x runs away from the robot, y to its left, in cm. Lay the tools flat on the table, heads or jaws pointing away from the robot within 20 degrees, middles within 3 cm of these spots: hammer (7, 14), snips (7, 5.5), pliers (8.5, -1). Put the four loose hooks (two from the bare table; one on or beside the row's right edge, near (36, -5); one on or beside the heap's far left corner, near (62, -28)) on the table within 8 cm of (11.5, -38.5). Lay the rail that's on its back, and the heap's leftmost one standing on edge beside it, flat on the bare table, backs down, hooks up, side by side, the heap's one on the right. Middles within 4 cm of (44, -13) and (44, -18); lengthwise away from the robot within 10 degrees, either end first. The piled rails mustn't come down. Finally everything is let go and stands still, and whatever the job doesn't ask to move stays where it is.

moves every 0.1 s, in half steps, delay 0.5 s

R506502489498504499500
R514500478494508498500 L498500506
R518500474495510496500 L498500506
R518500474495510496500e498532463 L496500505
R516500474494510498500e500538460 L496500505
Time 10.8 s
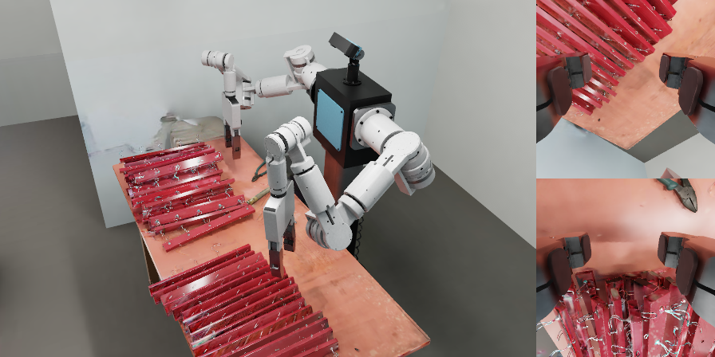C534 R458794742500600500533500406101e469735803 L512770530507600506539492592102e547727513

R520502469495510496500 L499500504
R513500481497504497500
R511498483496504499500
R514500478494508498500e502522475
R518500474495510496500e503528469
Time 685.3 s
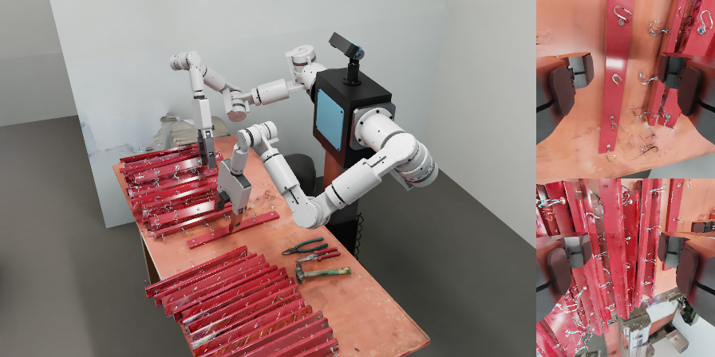C534 R435777685511591459533458415101e460736770 L458802624482596522447471580101e531741555

L516502502491504495500
L514502503493506495500
L514502503493504495500
L510502502495502496500
L508502503495502496500
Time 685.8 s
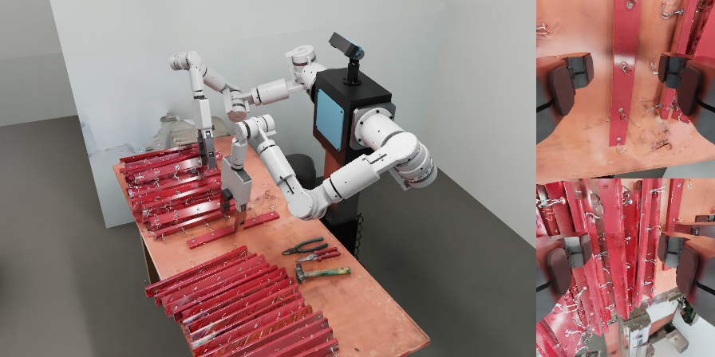C534 R435777685511591459533458415101e460736770 L463803625488598514449482584101e527735560

L509502503495502496500
L509502503495504496500
L508502503
L508500503497502497500
L508500501
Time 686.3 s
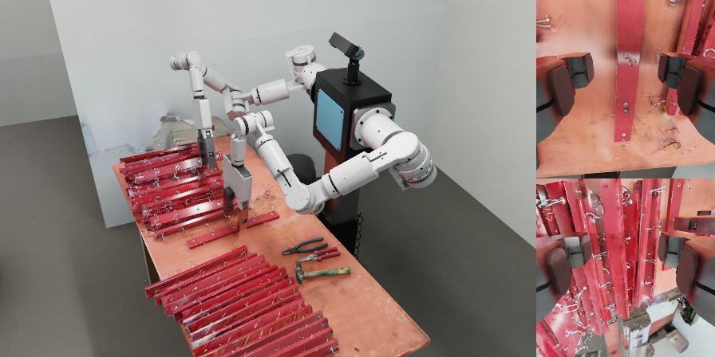C534 R435777685511591459533458415101e460736770 L466804626493599509451489587101e525732564

L506500502496502499500
L504502501
L506502502496502499500
L506502500
L504500501499502497500
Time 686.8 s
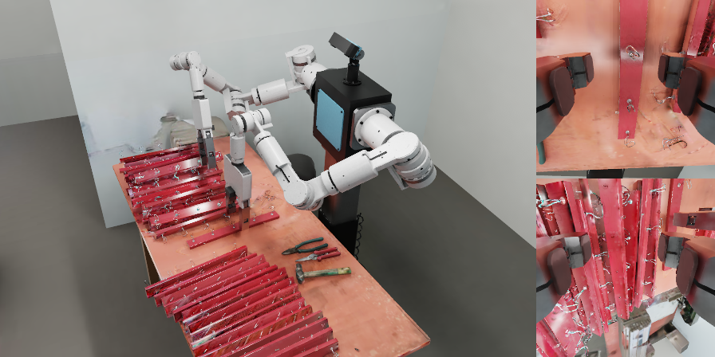C534 R435777685511591459533458415101e460736770 L469805626496600506453493588101e524730567

L504500501
L504500501498500499500e501502515
L504500501496500499500e500502517
L505502504
L506502502499502497500
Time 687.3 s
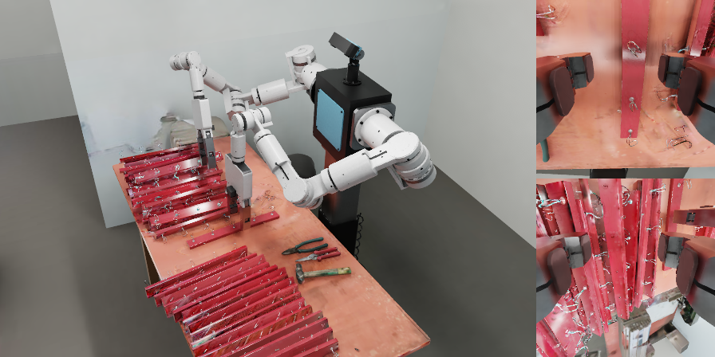C534 R435777685511591459533458415101e460736770 L470805627497600503454496589101e524729569

L504500499
L504500499496502499500
hold
hold
hold
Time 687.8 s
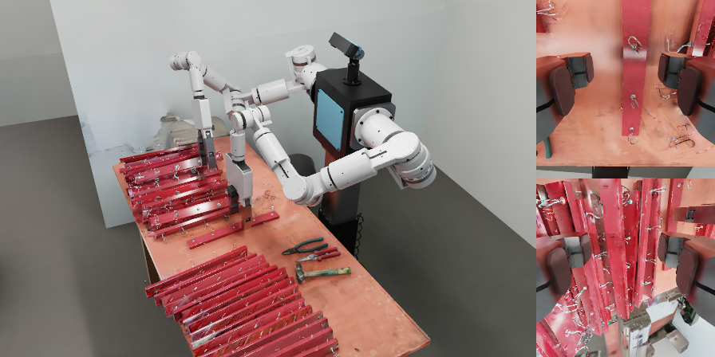C534 R435777685511591459533458415101e460736770 L471805627499600501455498589101e524728572

hold
hold
L501512498
L501524496
L503528497
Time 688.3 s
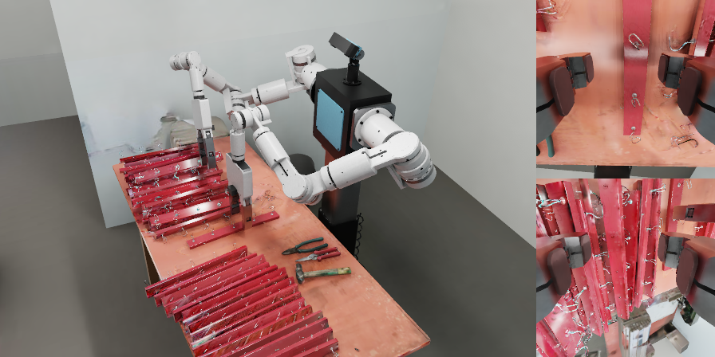C534 R435777685511591459533458415101e460736770 L472805627500600500456500590101e524728573

L503522497
L503524499
L501528498
L501522498
L503520499
L502522501
L505514491e508522501
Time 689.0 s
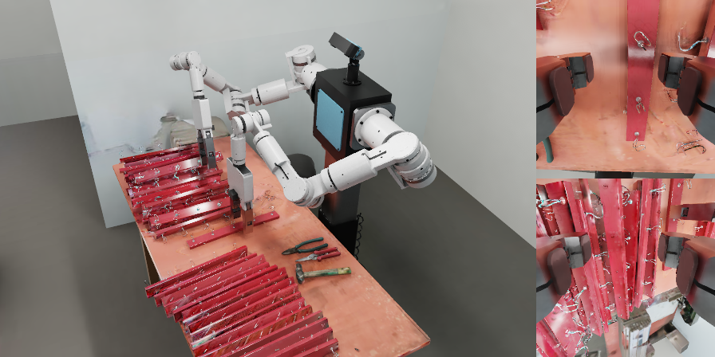C534 R435777685511591459533458415101e460736770 L473810626501600499456501590101e525731572

L508504484e510524495
L508502484
L502502482
L490500480
L481500482
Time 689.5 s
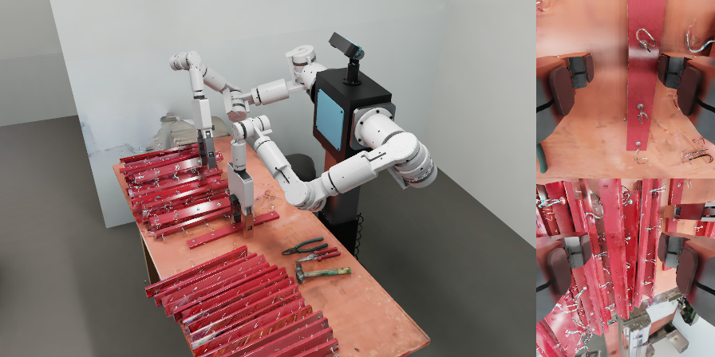C534 R435777685511591459533458415101e460736770 L473816626500600499456501590101e526734571

L487500489
L497500486
L502500482500504500500
L504500482
L505500485500504500500
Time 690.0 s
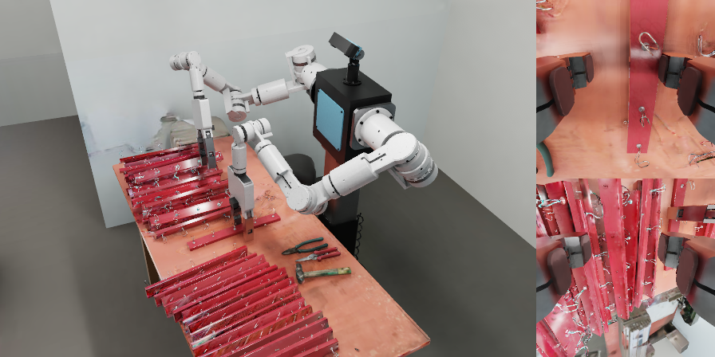C534 R435777685511591459533458415101e460736770 L473817622501600500457501590101e527737569

L507500488
L507500488500502500500
L505500487500504500500e508514496
L503502492e506512502
L504502495500500500490
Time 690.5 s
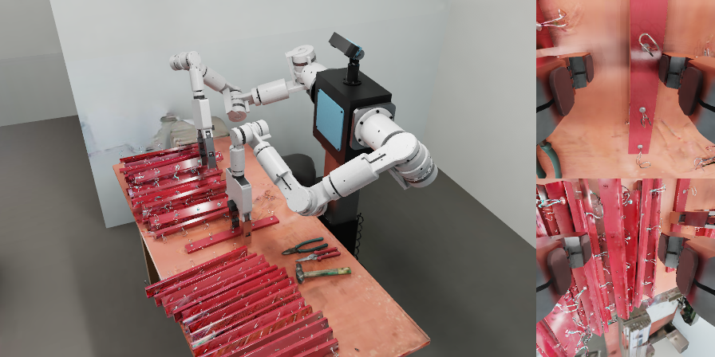C534 R435777685511591459533458415101e460736770 L472816617500600499459501591101e527737566

L505500493500500500490
L505500493
L503502492500502500500
L502502494500502500505
L504502495500500500483
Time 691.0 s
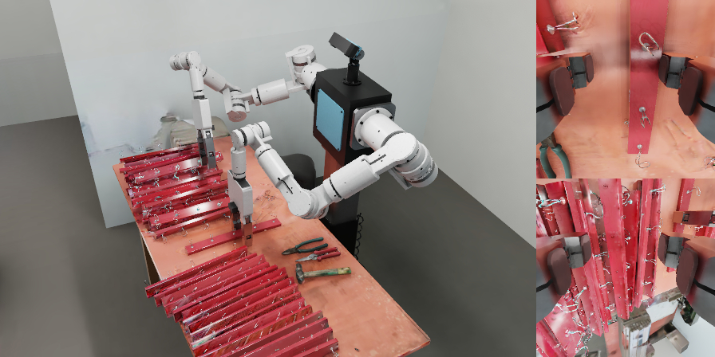C534 R435777685511591459533458415101e460736770 L473816614500600499461501592093e528739564

L504500495500500500486
L502500494500502500509
L501502496
L501502496
L502500494
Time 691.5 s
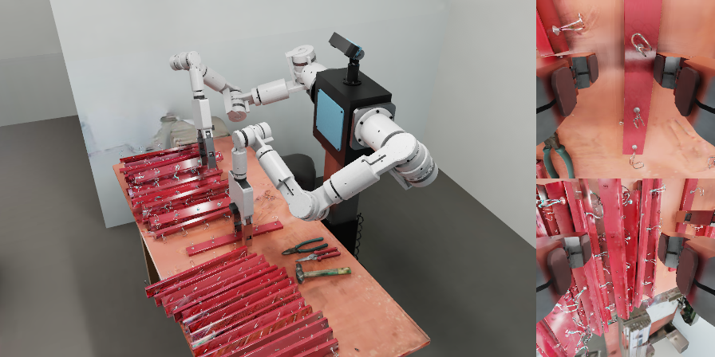C534 R435777685511591459533458415101e460736770 L474817613500600499462501592074e529739563

L501500496
L503500499500500500488e504510506
L503500497500500500482e505510504
L503502497
L501502496500500500505
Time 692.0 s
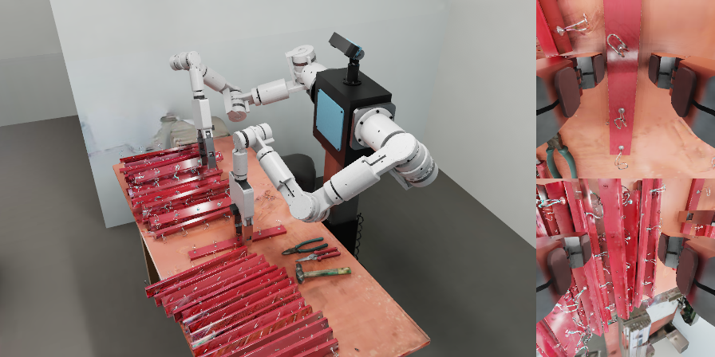C534 R435777685511591459533458415101e460736770 L474817611500600499462501593071e529740562

L501500496
L501500496
L501502496
L503502497501502498506
L503500499
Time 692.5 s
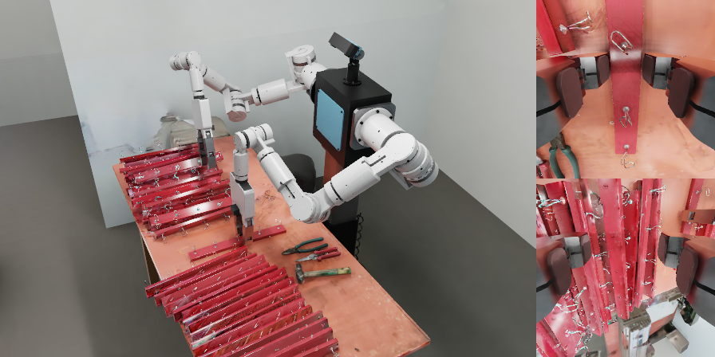C534 R435777685511591459533458415101e460736770 L475817611500600499463501593056e530741562

hold
L498500499500500500505
hold
hold
hold
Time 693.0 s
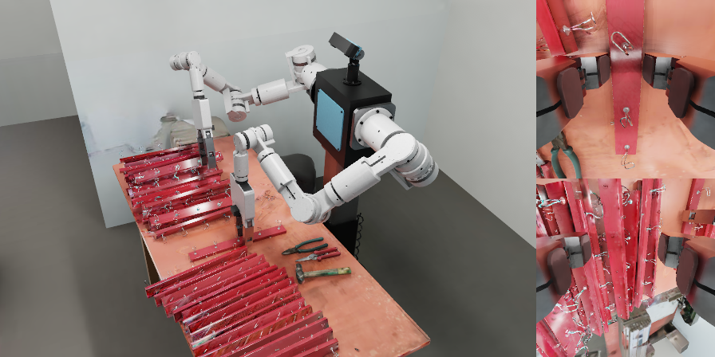C534 R435777685511591459533458415101e460736770 L475817610500600499463501593054e530742561

L500500500500500500506
hold
hold
hold
hold
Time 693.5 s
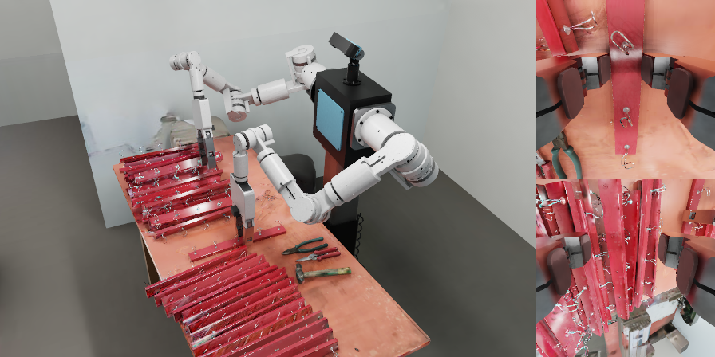C534 R435777685511591459533458415101e460736770 L476817610500600499463501593054e530742561

hold
hold
hold
hold
hold
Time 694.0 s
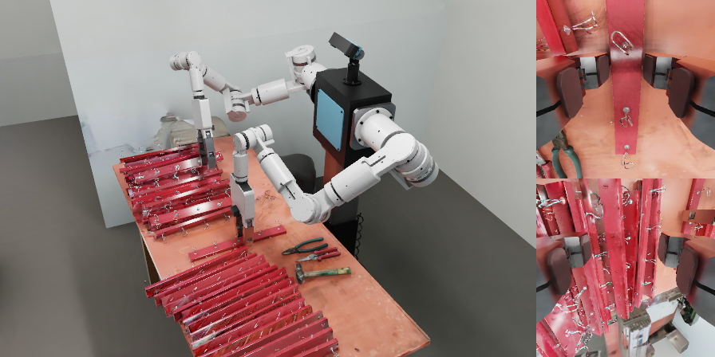C534 R435777685511591459533458415101e460736770 L476817610500600499463501593055e530742561

L500500500500500500505
hold
hold
hold
L500500500500500500506
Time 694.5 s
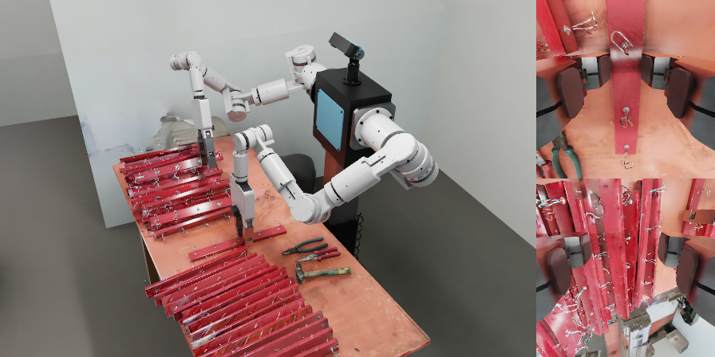C534 R435777685511591459533458415101e460736770 L476817610500600499464501593054e530742561

hold
hold
hold
L500500500500500500506
hold
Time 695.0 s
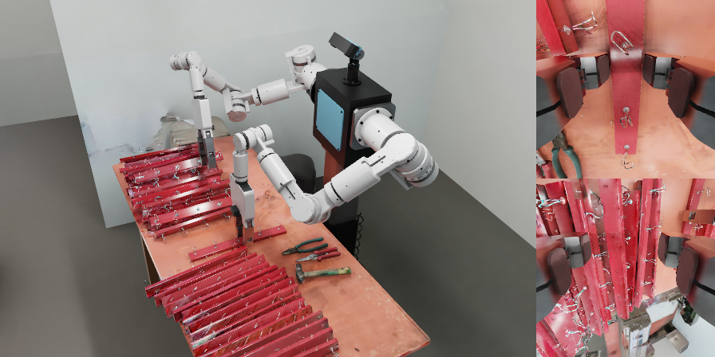C534 R435777685511591459533458415101e460736770 L476817610500600499464501593056e530742561

hold
hold
hold
hold
hold
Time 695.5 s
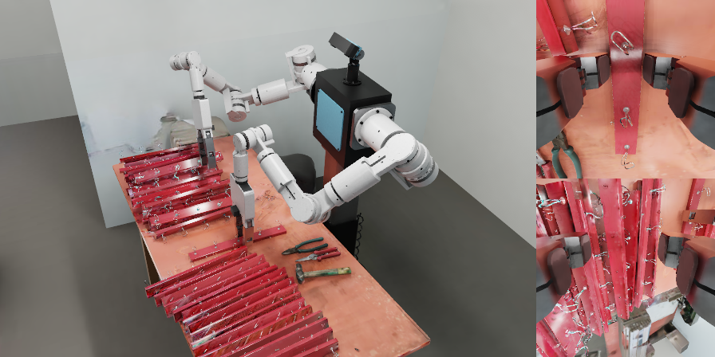C534 R435777685511591459533458415101e460736770 L476817610500600499464501593054e530742561

L499500502502500501505
hold
hold
hold
hold
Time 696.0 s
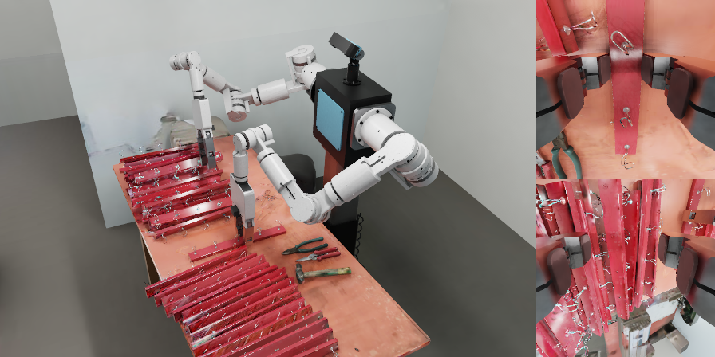C534 R435777685511591459533458415101e460736770 L476817610500600499464501593055e530742561

hold
hold
L500500500500500500506
hold
hold
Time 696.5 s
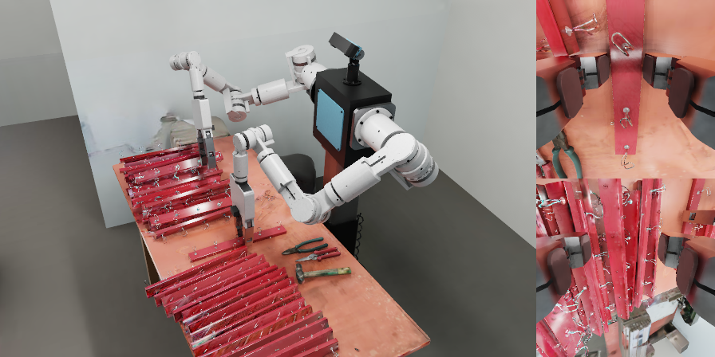C534 R435777685511591459533458415101e460736770 L475817609500600499463501593056e530742561

hold
L501500498500500500505
hold
hold
hold
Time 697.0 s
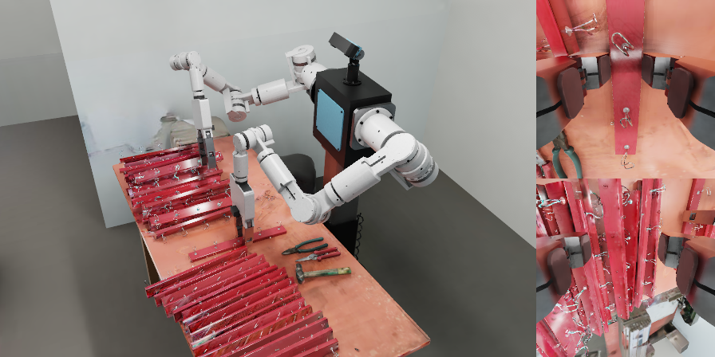C534 R435777685511591459533458415101e460736770 L475817609500600499463501593052e530742561

L500500500500500500505
hold
hold
L500500500500500500506
hold
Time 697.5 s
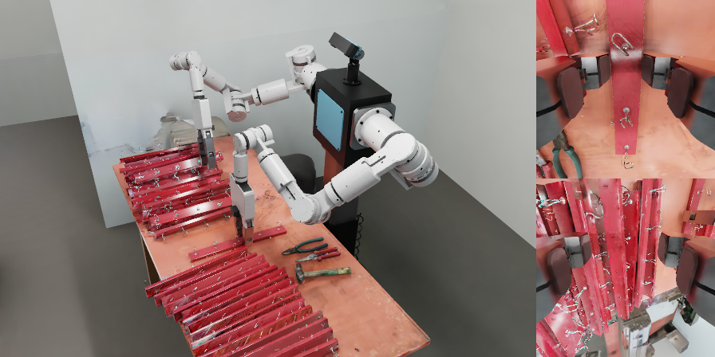C534 R435777685511591459533458415101e460736770 L475817609500600499463501593055e530742560

hold
hold
hold
hold
hold
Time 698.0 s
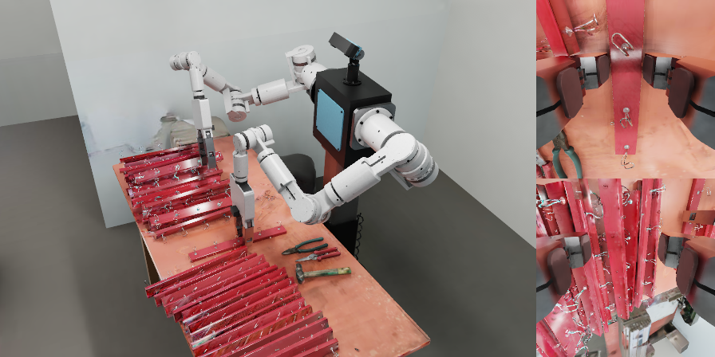C534 R435777685511591459533458415101e460736770 L475817609500600500463501593055e530742560

L500500500500500500505
hold
hold
hold
hold
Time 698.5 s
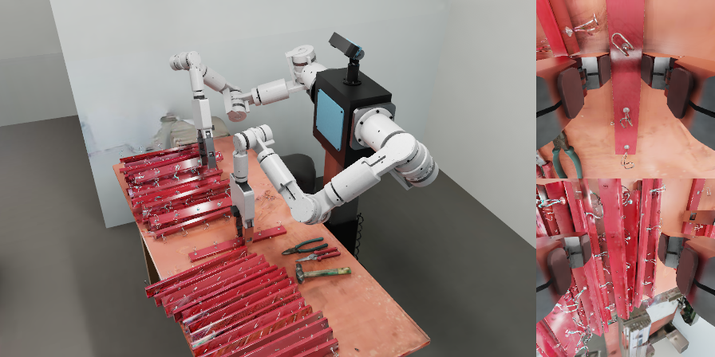C534 R435777685511591459533458415101e460736770 L475817609500600500463501593055e530742560

hold
hold
L500500500500500500506
hold
hold
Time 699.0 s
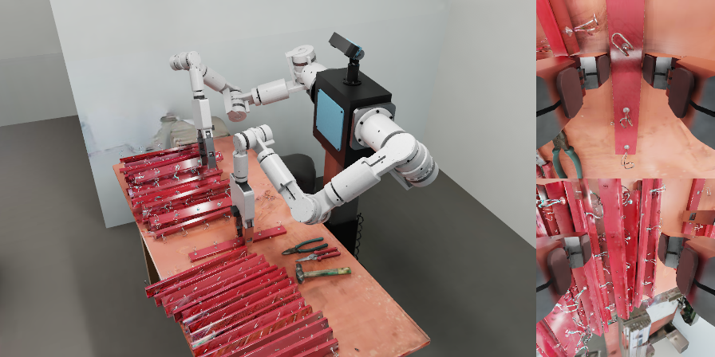C534 R435777685511591459533458415101e460736770 L475817609500600500463501593055e530742560

hold
hold
hold
hold
L500500500500500500505
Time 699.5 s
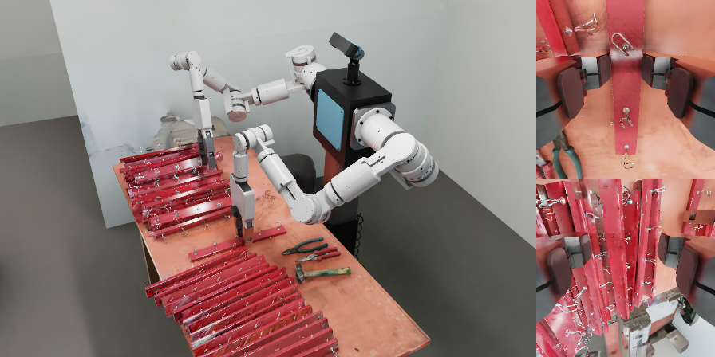C534 R435777685511591459533458415101e460736770 L475817609500600500463501593053e530742560

hold
hold
hold
L500500500500500500506
hold
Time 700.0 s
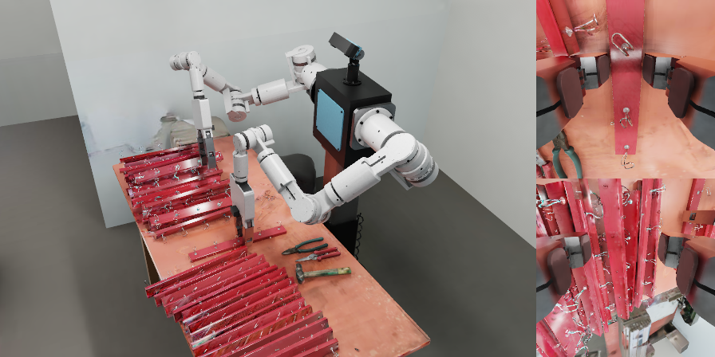C534 R435777685511591459533458415101e460736770 L475817609500600500463501593057e530742560

hold
hold
hold
hold
hold
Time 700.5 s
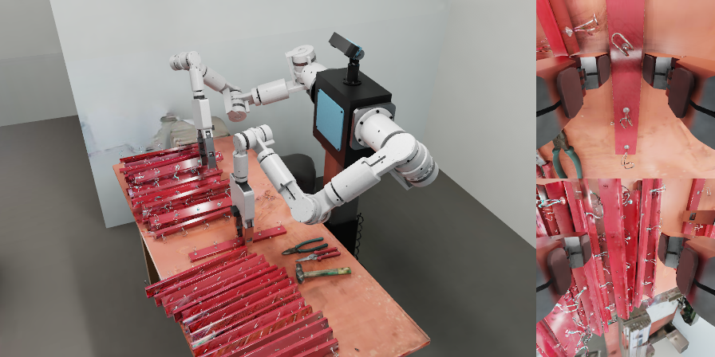C534 R435777685511591459533458415101e460736770 L475817609500600500463501593054e530742560

hold
hold
hold
L500500500500500500506
hold
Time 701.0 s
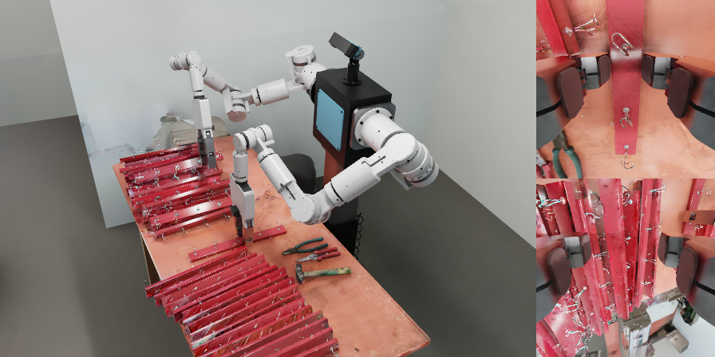C534 R435777685511591459533458415101e460736770 L475817609500600500463501593056e530742560

hold
hold
hold
hold
hold
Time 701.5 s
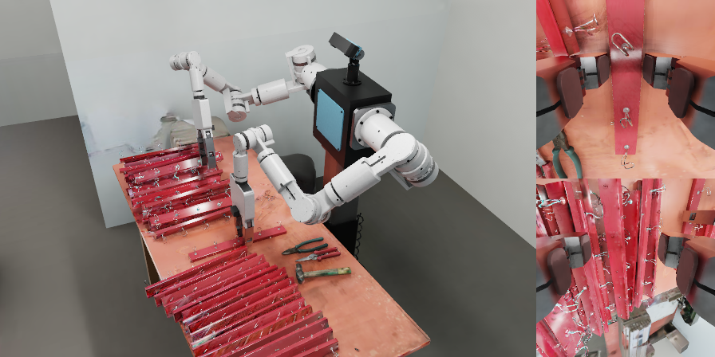C534 R435777685511591459533458415101e460736770 L475817609500600500463501593055e530742560

L500500500500500500506
hold
hold
hold
hold
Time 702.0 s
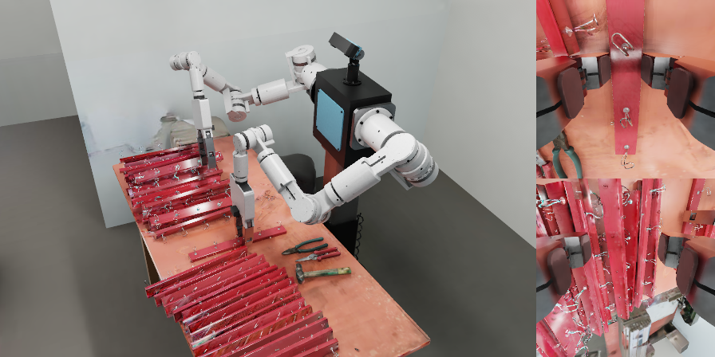C534 R435777685511591459533458415101e460736770 L475817609500600500463501593054e530742560

hold
hold
L500500500500500500505
hold
hold
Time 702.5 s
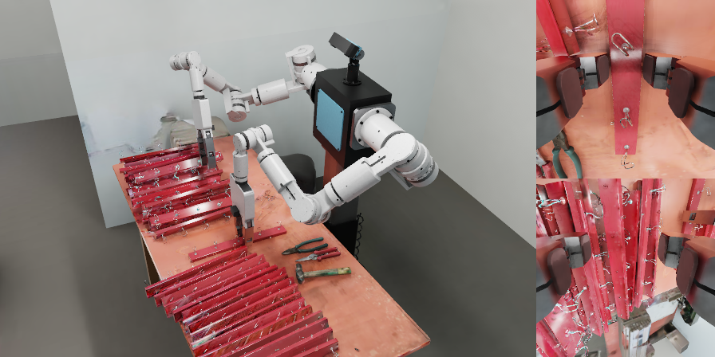C534 R435777685511591459533458415101e460736770 L475817609500600500463501593056e530742560

hold
L500500500500500500506
hold
hold
hold
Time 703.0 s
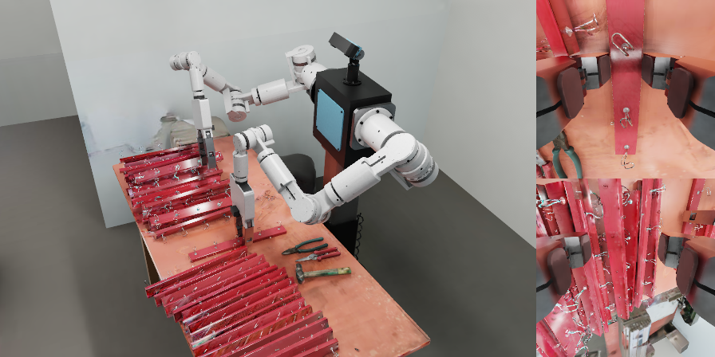C534 R435777685511591459533458415101e460736770 L475817609500600500463501593052e530742560

L500500500500500500507
hold
hold
hold
hold
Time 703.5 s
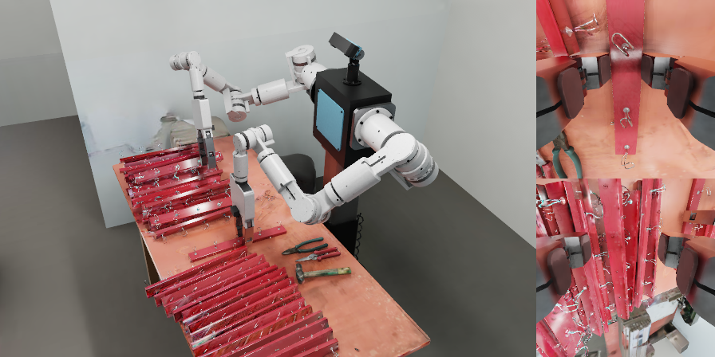C534 R435777685511591459533458415101e460736770 L475817609500600500463501593054e530742560

hold
hold
L500500500500500500505
hold
hold
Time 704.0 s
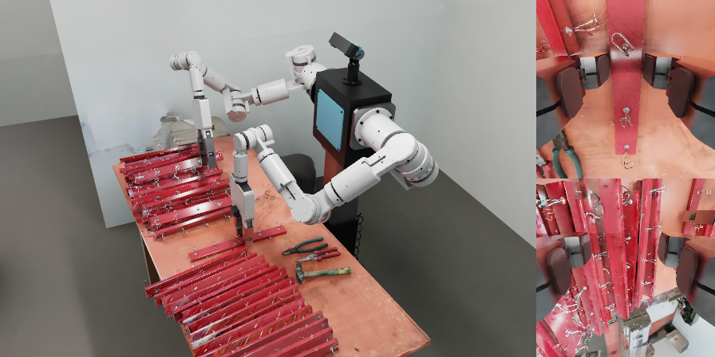C534 R435777685511591459533458415101e460736770 L475817609500600500463501593056e530742560

hold
L500500500500500500505
hold
hold
hold
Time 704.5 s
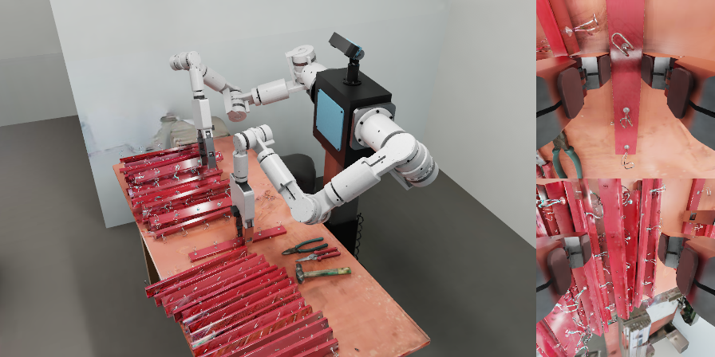C534 R435777685511591459533458415101e460736770 L475817609500600500463501593052e530742560

hold
hold
hold
L500500500500500500506
hold
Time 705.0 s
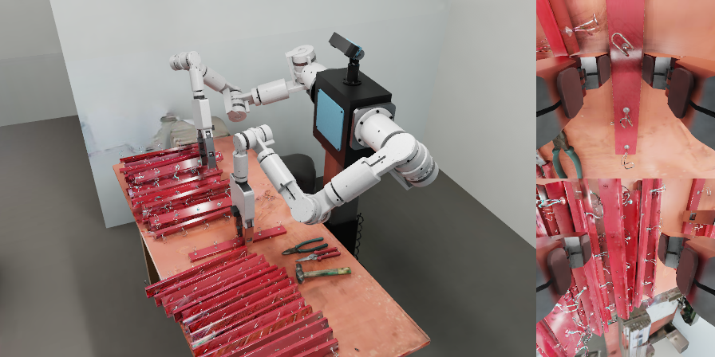C534 R435777685511591459533458415101e460736770 L475817609500600500463501593056e530742560

hold
hold
L500500500500500500505
hold
hold
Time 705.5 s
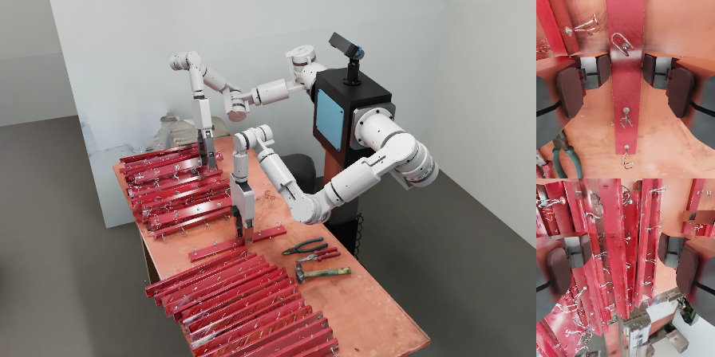C534 R435777685511591459533458415101e460736770 L475817609500600500463501593054e530742560

L500500500500500500505
hold
hold
hold
L500500500500500500507
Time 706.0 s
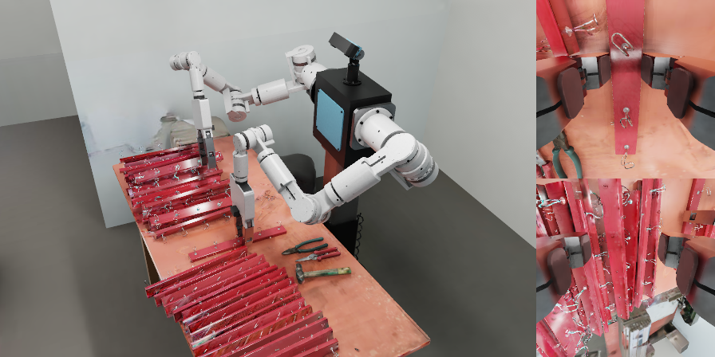C534 R435777685511591459533458415101e460736770 L475817609500600500463501593054e530742560

hold
hold
hold
hold
hold
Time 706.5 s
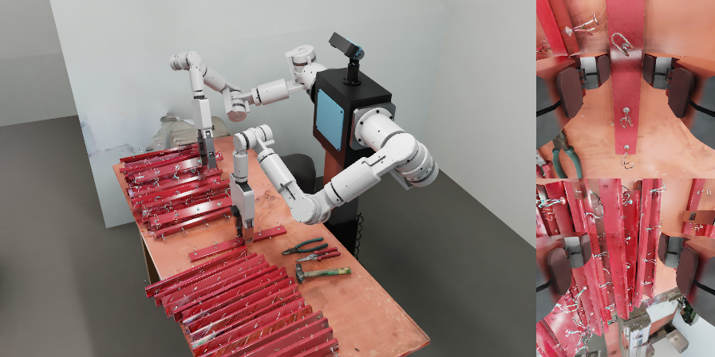C534 R435777685511591459533458415101e460736770 L475817609500600500463501593056e530742560

L502488501
L504476501500500500505
L504472501
L501470503
L501470503501498498507
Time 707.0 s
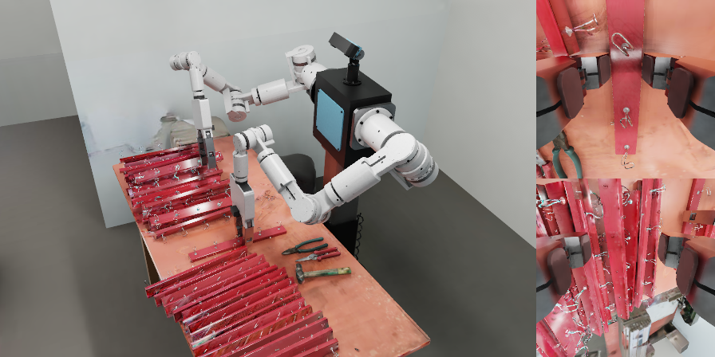C534 R435777685511591459533458415101e460736770 L475817609500600500463501593053e530742560

L501472503
L501478503
L511484506
L520488509
L524490511e498494495
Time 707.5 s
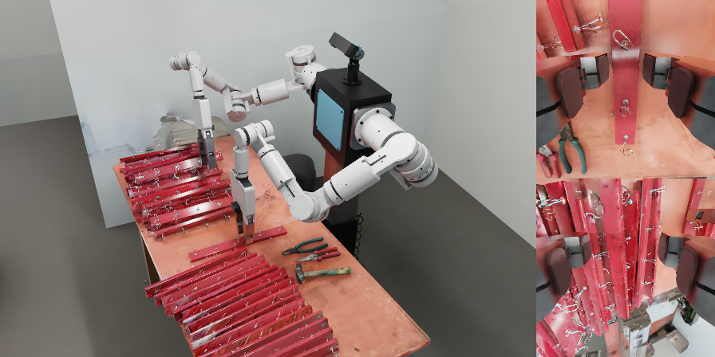C534 R435777685511591459533458415101e460736770 L476811609501600500464500593056e529740561

L524490511501502498500e498492493
L523490508
L524490511
L522490510501500498505
L522494510501500498495
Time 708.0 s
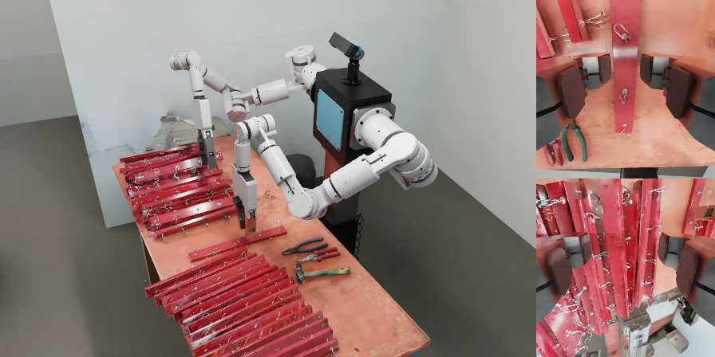C534 R435777685511591459533458415101e460736770 L479806611501600500463500593054e528738562

L525498513
L527498514501500498508
L525498513e501502496
L525500513e500502494
L526500511500500500505
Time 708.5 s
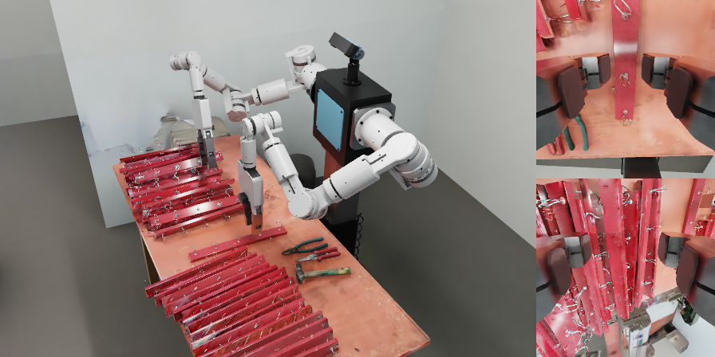C534 R435777685511591459533458415101e460736770 L485804613503600500463501593048e528738562

L526498511
L524498511
L524500511
L526500511
L525500513501500498500
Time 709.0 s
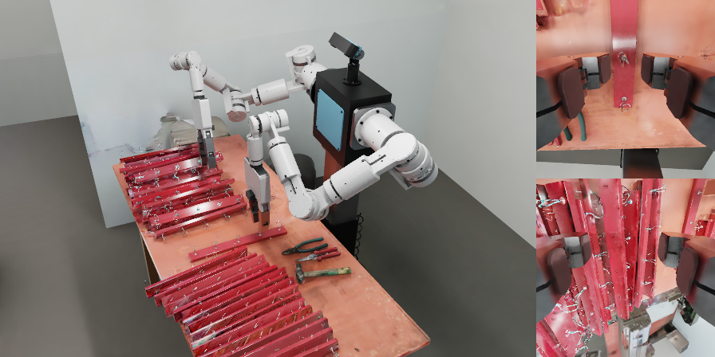C534 R435777685511591459533458415101e460736770 L492803617504600501463501593051e529739563

L527500514
L526500511e501502498
L526498511e501500496
L524498509501500498500
L524500511
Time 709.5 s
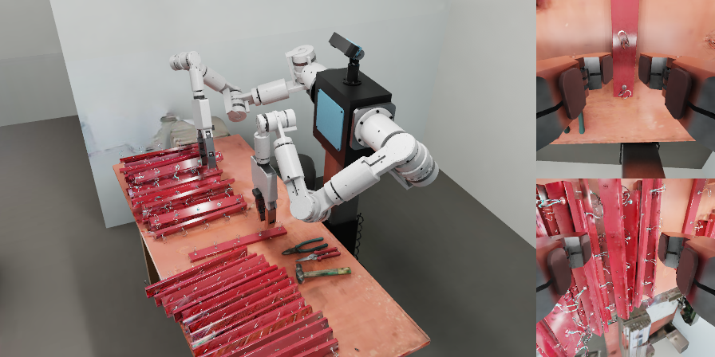C534 R435777685511591459533458415101e460736770 L498803619504600501462501593050e530742564

L524502511501500498489
L525504513501500498495
L525506513500500500516
L526506511
L528506512501502498508
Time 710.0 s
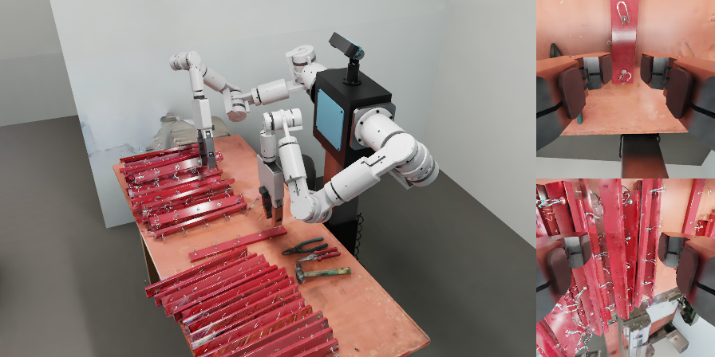C534 R435777685511591459533458415101e460736770 L505803623505600502462501593048e530743565

L526506511
L520504509
L518510509500500500487
L520516509500500500479e506510494
L521518507e508512495
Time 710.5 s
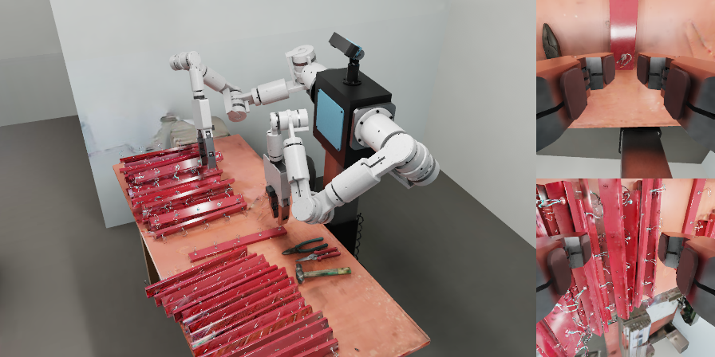C534 R435777685511591459533458415101e460736770 L512804626506600502462501593039e532746567

L519518507
L521516507
L515520505500500500492
L511524506500500500494
L511526504500500500505
